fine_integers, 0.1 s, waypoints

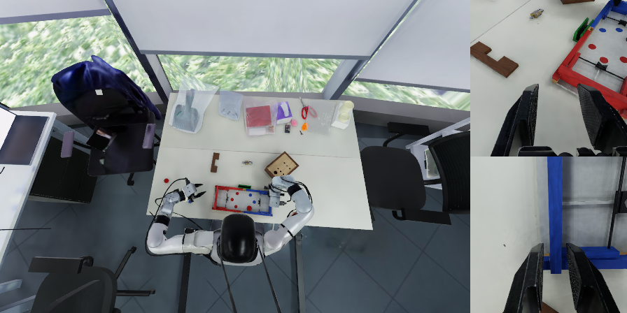R 224 -180 35, -23 0 -97, 9 100 -2, 20. L 236 190 96, 42 -77 -47, -88 -48 1, 37. Camera 70 26 1122, 32 0 -95, 5 -100 1
22360,-18006,3470,-1267,-29094,88,2039,23620,19034,9562,19991,-11722,11931,3724

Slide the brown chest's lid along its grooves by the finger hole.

22715,-18030,5149,-1071,-29030,82,2111,23628,18973,9592,19989,-11880,11929,3722
